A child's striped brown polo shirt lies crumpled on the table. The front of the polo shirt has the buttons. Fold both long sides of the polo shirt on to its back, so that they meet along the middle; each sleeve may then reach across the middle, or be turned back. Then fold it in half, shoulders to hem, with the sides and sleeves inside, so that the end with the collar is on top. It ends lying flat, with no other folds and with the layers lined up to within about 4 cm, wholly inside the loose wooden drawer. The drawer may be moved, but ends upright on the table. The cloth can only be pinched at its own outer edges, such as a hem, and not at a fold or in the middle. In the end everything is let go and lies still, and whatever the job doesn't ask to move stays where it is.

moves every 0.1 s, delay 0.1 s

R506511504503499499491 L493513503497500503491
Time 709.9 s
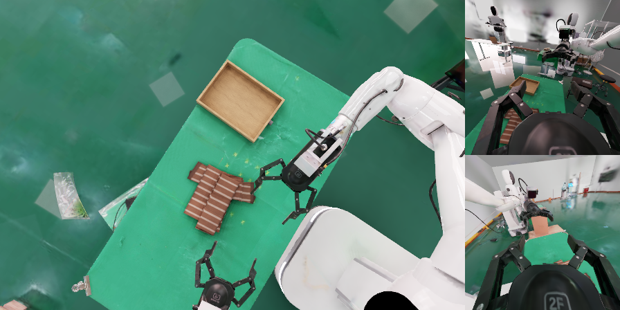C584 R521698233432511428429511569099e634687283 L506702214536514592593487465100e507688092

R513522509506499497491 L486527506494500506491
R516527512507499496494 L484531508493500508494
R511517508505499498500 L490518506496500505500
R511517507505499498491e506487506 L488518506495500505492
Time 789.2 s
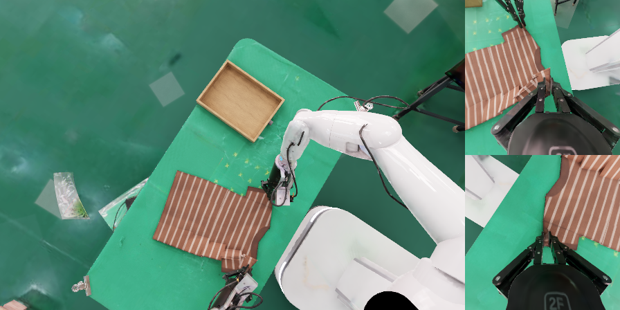C584 R541807240490586450401490502011e592690279 L517787180539583539574497433012e491668102

L508519514
L508522510499500502490
L505530510499499504490
L507522507
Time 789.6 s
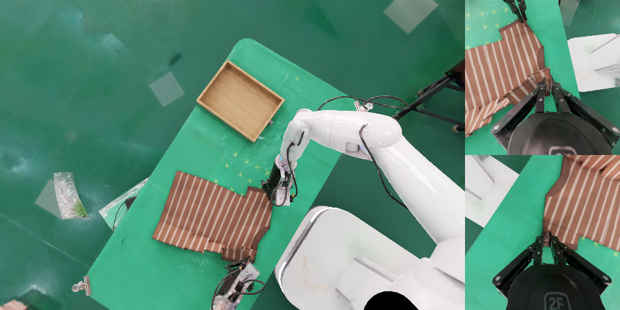C584 R541807240490586450401490502011e592690279 L518796185536585539575498434012e490672108

R500494500 L506519505500500502490
R501489500 L502523505500499503490
R502477502 L504516502
R503468503 L503505500
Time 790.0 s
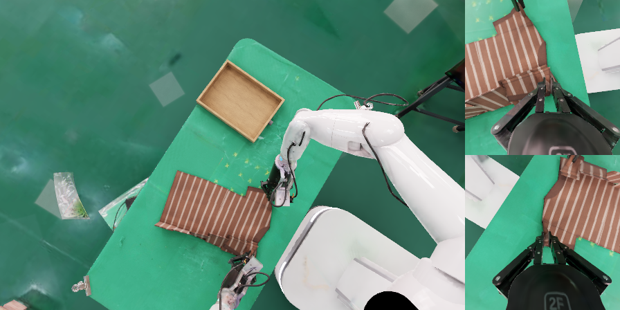C584 R540804239490586450401490502011e593688280 L520804187532586539576501435012e491677111

R502476504
R500478498
R499472490
R498477492
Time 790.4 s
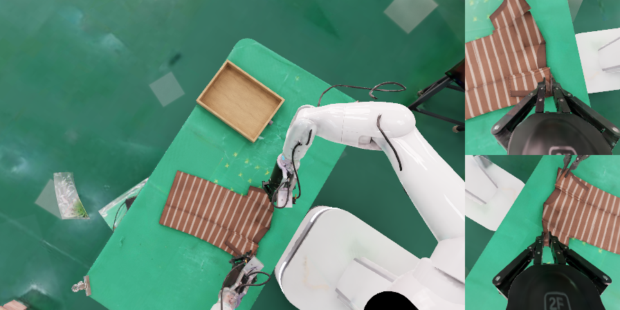C584 R540793238490586450401490503011e596683285 L520805187532586539576501435012e491678112

R497482490
R496479482
R495482485
R494490482
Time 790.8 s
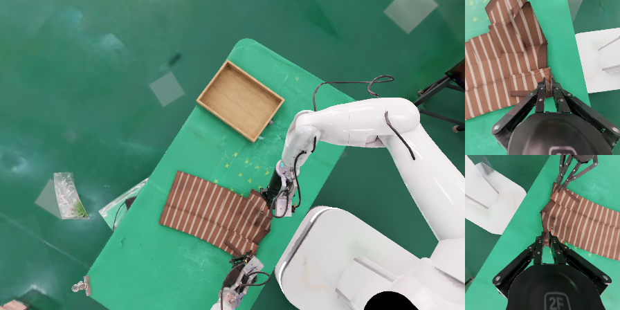C584 R537784232490586450401490503011e596679286 L520805187532586539575501434012e491677112

R492493473
R492494476
R492502478
R490510473
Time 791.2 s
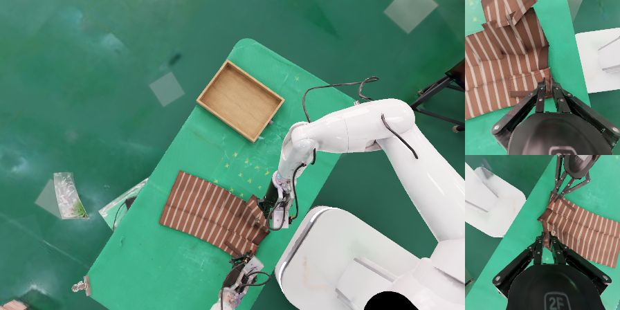C584 R534782224490586450401490503011e592679285 L520805187532586539575501434012e491677112

R493507475
R496513478
R494522478
R497517480
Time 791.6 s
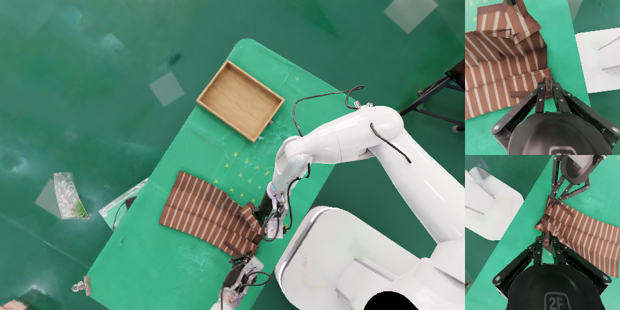C584 R530786216489586450401489503011e588682282 L520805187532586539575501434012e491677112

R498518485
R497522488
R500523486
R501513490
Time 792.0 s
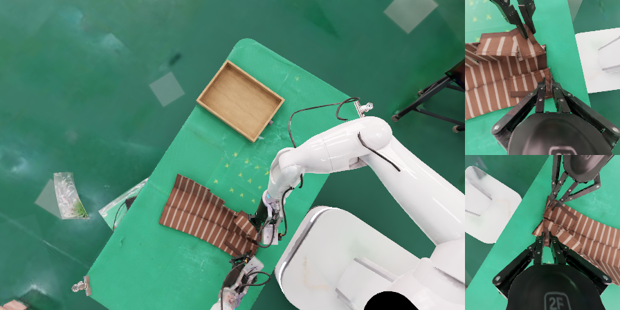C584 R528794210490586450401489503011e585687277 L520805187532586539575501434012e491677112

R502511495
R501512496
R501513495
R502511495
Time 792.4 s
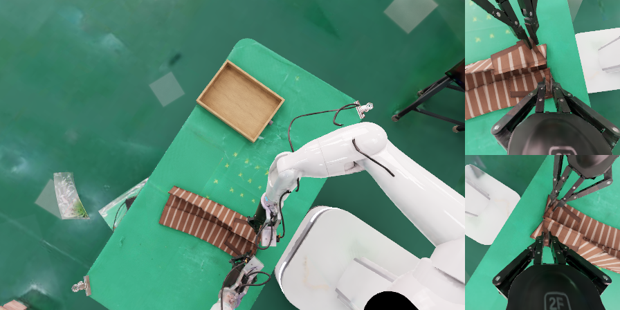C584 R528799208490586450401489502011e584690274 L520805187532586539575501434012e491677112

R502509496
R502508497
R501508497
R502508497
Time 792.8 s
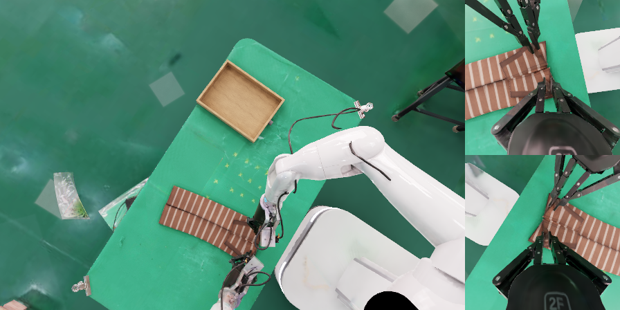C584 R527803208490586450401489502011e583692272 L520805187532586539575501434012e491677112

R502506496
R502503497
R502502498
R502501499
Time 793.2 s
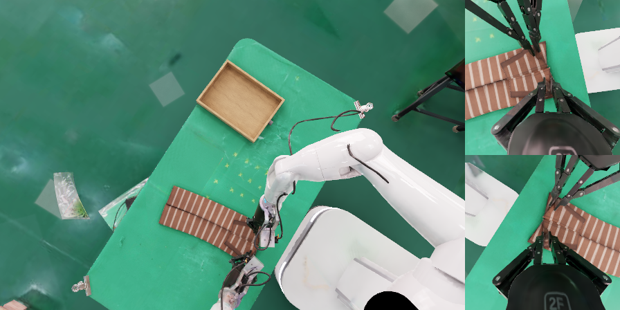C584 R527804207490586450401490502011e583693271 L520805187532586539575501434012e491677112

R502501499
R502501499
R502501499
R502501499
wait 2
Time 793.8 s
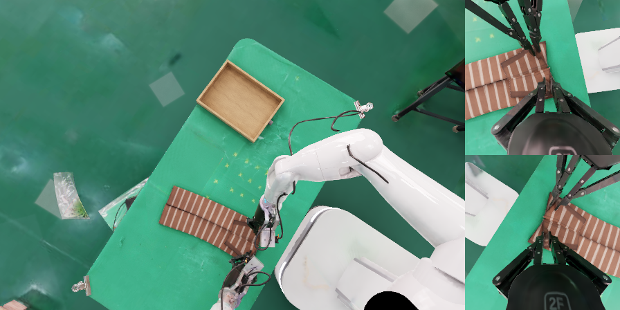C584 R528804207490586450401490502011e583693271 L520805187532586539575501434012e491677112

hold
hold
R500500500500500500515 L500500500500500500515
R500500500500500500515 L500500500500500500515
R500500500500500500513 L500500500500500500513
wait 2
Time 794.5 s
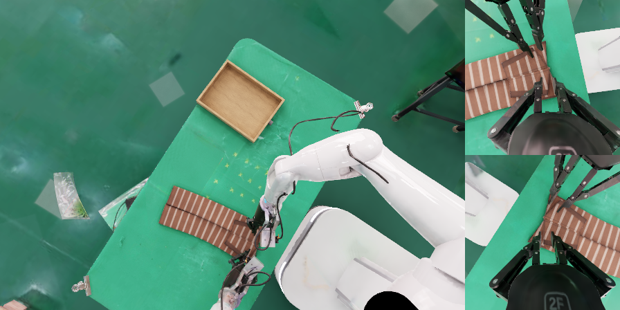C584 R528805207490586450401490502024e583693271 L520805187532586539575501434025e491677112

hold
hold
R502486509501502499500 L500489498500498494500
R503473518501504498500 L499478495500496489500
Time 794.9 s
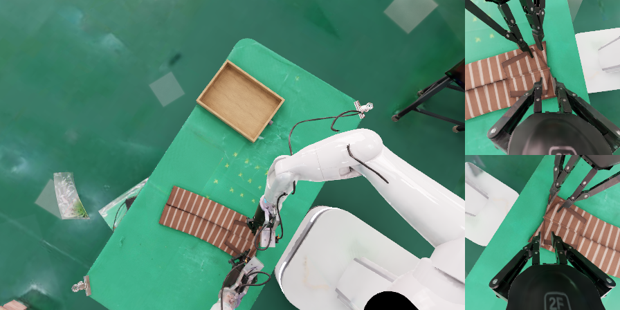C584 R528804207490586450401490502025e583692272 L520804187534586539575500434026e491677111

R499475532504506499494 L498480493499491488500
R497482538505509498494 L501488491498490490500
R498488530504507499500 L502494492498492494500
R497492532504507498493 L501496493498491495500
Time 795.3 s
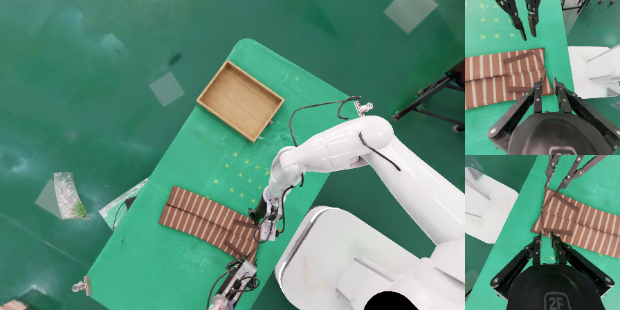C584 R529795217489588454401493511021e586686278 L521798185541581541581488442026e492677108

R496493536505509497494 L502497492498489495500
R494493538505510498500 L501499491498489495500
R495493537505509498493 L501499491497489496500
R496494538506510497494 L501499492497489495500
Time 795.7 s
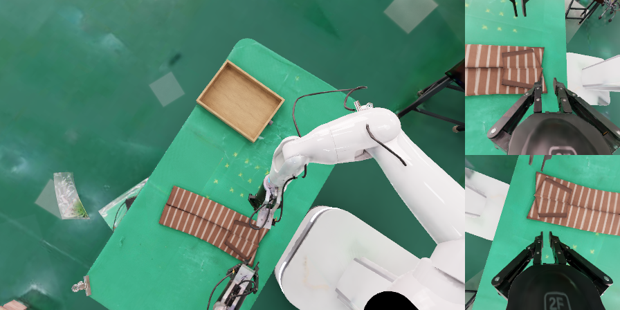C584 R528793230487591461403496523014e587682282 L522797182541579545587481455026e494677104

R495494538506510497500 L501499491498490496500
R496494538505510498500 L501499491498489496500
R496494539505510498500 L501499491498489496500
R497495538505510498500 L501500492497490496500
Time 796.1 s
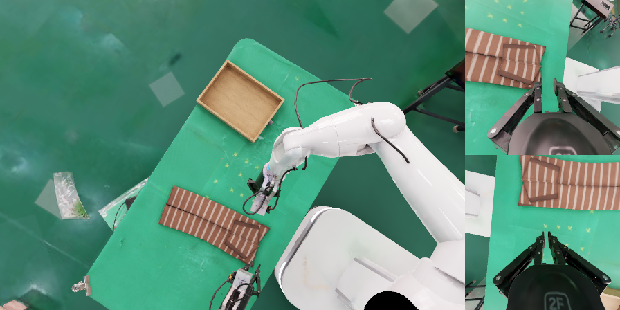C584 R526791244486594469407498536009e587678284 L524796179540578548591473468026e496676098

R496496537505509498490 L500500494498492497500
R496498540505508499490 L500499495499494497500
R496499538505508500500 L500500495499494498500
R497500538504507501500 L499500497499496499500
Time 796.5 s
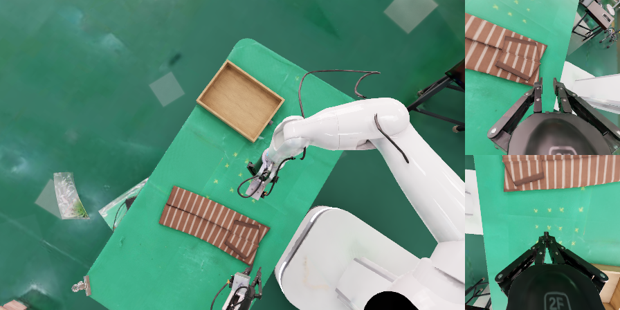C584 R525790258485596477412498547000e588675285 L524796176538577550592468479026e498675095

R496502539504507501500 L499500497
R496502539504507501500 L498500498499499499500
R496502537504506502500
R496502539504506503500
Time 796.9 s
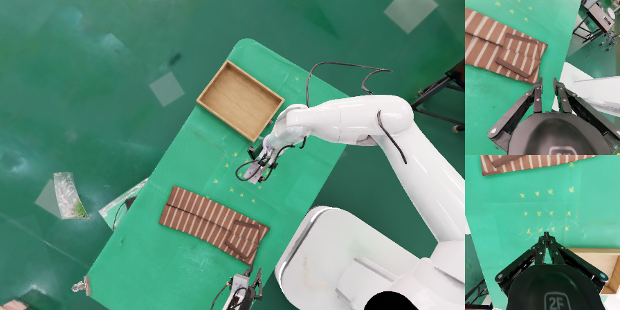C584 R524791272483597484416494554000e589674286 L524795175538578550592467481026e498674094

R497504539504506503500
R498505538504506502500
R498504537504506502500
R498503534503506502500
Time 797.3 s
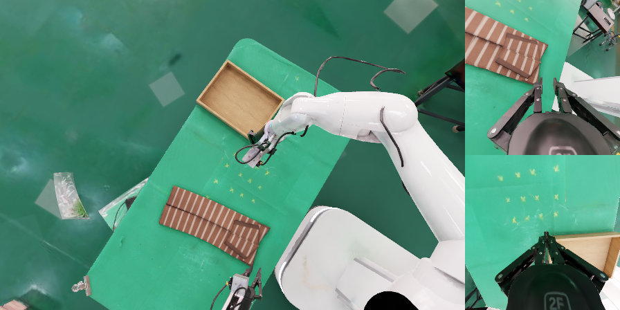C584 R523793287478597491421488560000e592674287 L524795176538577550592467482026e498674094

R499502523502504501500
R499502518502503501500
R497501517502503501500
R498501517502503501500
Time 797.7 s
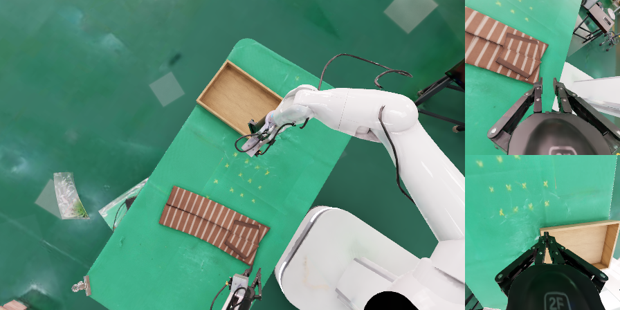C584 R523794297477597495425485564000e592674287 L524795176538578550593467482026e498674094

R497501514
R497501511501502501500
R498500508
R498500507
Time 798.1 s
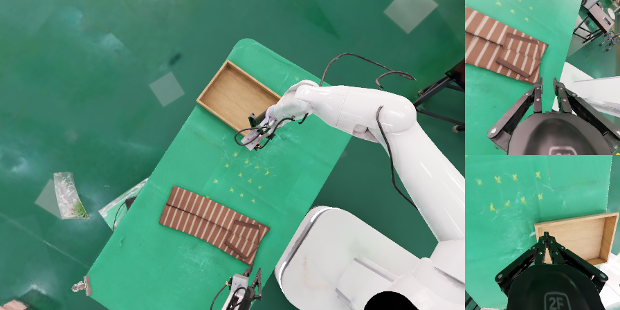C584 R523795302476597498427484566000e591675287 L524795176538578550592467482026e498674094

R498500508501501501500
R497500507
R498500507501502501500
R499500505
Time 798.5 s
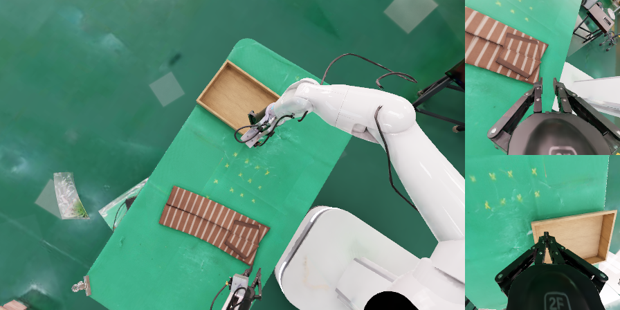C584 R522795305475597499428482567000e591675287 L524795176538578550592467482026e498674094

R499499502
R500499502
R500499502
hold
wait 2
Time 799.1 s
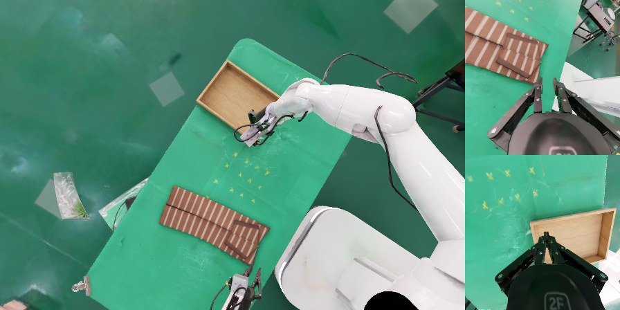C584 R522795305475597499428482567000e591675286 L524795176538578550592467482026e498674094

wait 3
R501513498502500498500
R502527496504501496500
R503529488503500495500
R502523486502499495500
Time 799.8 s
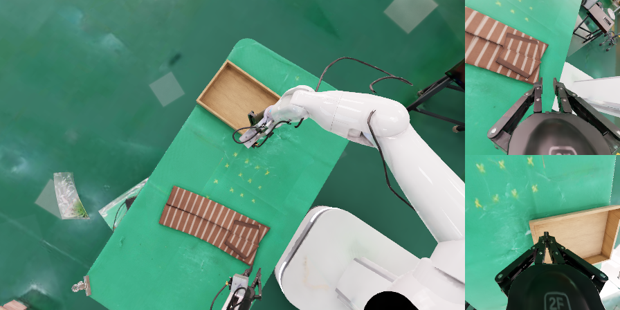C584 R523801305478598503429482568000e588677284 L524795176538578550592467482026e498674094

R502513486500499496500
R502506484498499497500
R504502484497499497500
R504501485497499497500
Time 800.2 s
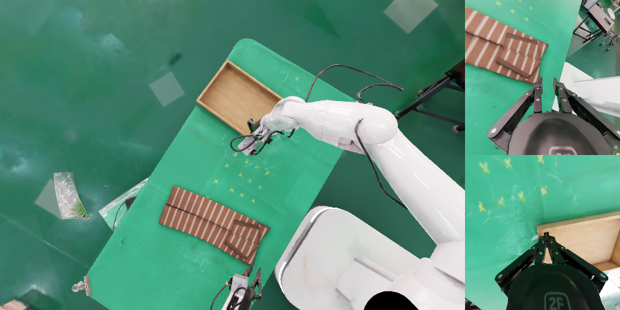C584 R524806300483599503427486567000e584680281 L524795176538578550592467482026e498674094

R504500481498498497500
R504500477498498498500
R507501470498497498500
R512501467498498497500
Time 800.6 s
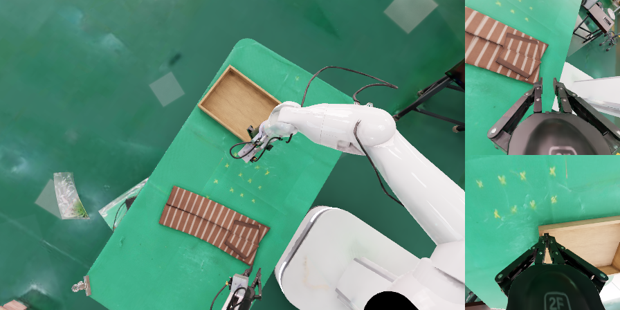C584 R525805293486599500426489566000e583679281 L524795176538578550592467482026e498674094

R511502478498498498500
R510502479497498498500
R513502472497498497500
R512502467496498497500
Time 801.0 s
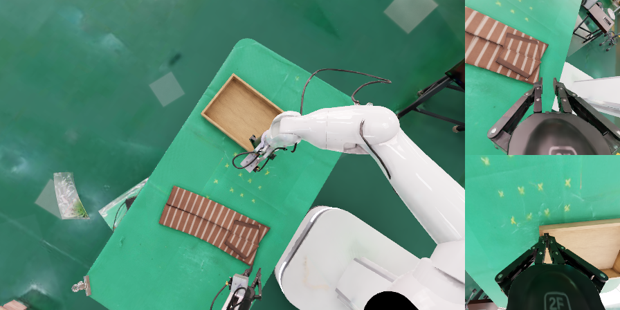C584 R528805283488599497424493565000e585680282 L524795176538578550592467482026e498674094

R513502468496498496500
R514501466496498496500
R512501464496497497500
R512502465496497497500
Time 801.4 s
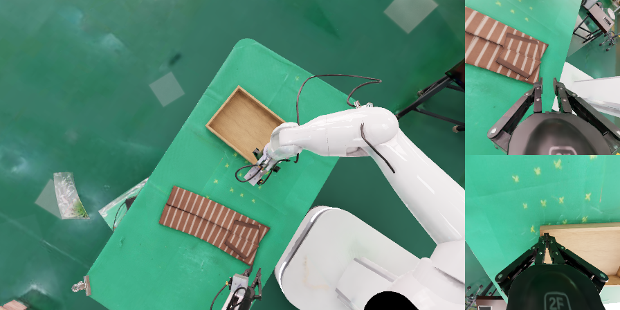C584 R532805270492599491423500564000e585681281 L524795176538578550592467482026e498674094

R513502464496498496500
R512501464496498496500
R512501464496497497500
R513501463496497497500
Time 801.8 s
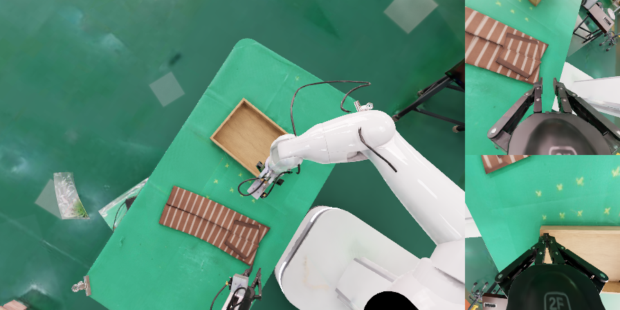C584 R536805257497599486422506562000e584682280 L524795176538578550592467482026e498674094

R513501465496497497500
R512501465496497497500
R513501463496498496500
R512501464496498496500
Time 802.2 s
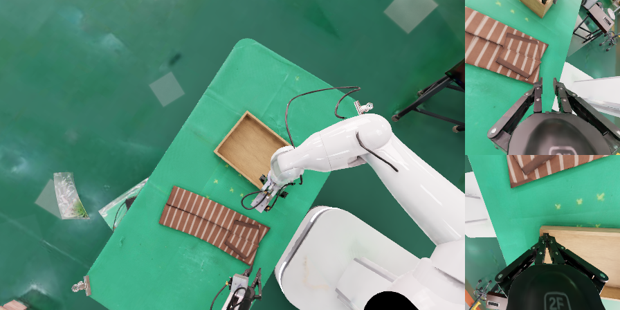C584 R541806244501598482420512559000e583684278 L524795176538578550592467482026e498674094

R512500463496497497500
R512500464496497497500
R512501466496497497500
R508501478497499498500
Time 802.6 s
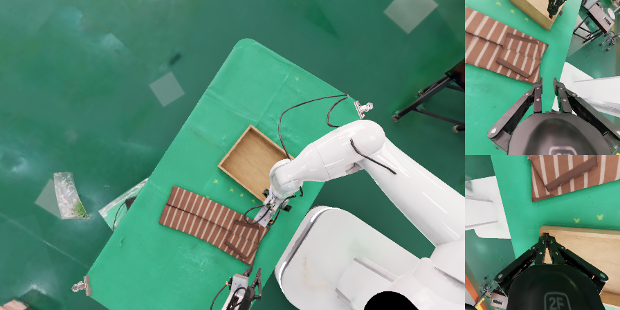C584 R545806231505597477419518556000e580686275 L524795176538578550592467482026e498674094

R507500481497499498500
R507500483498499498500
R507500481498499498500
R506500484498498498500
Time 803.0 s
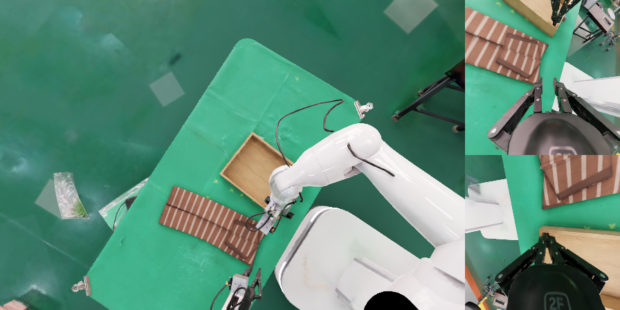C584 R547806225508596474419521555000e579688273 L524795176538578550592467482026e498674094

R505500487
R505500488
R505501489499499499500
R505501490
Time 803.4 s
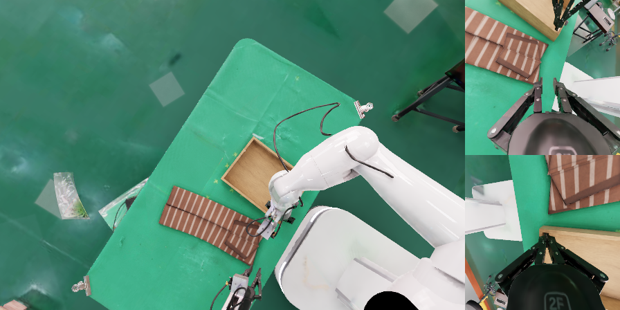C584 R548806221509596473419523554000e578688272 L524795176538578550592467482026e498674094

R504500490498499499500
R504500491
R503500494
R502500496
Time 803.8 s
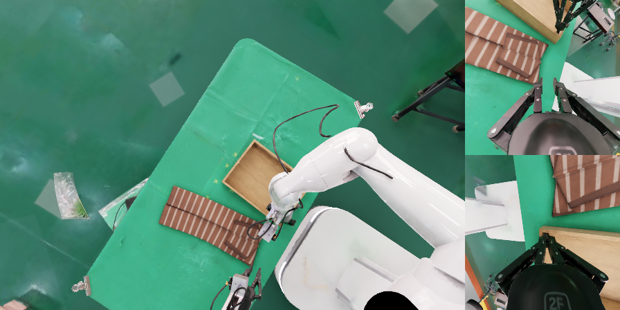C584 R549806219510595472419524553000e578689271 L524795176538578550592467482026e498674094

R502500496
R502500496
R501500497
hold
hold
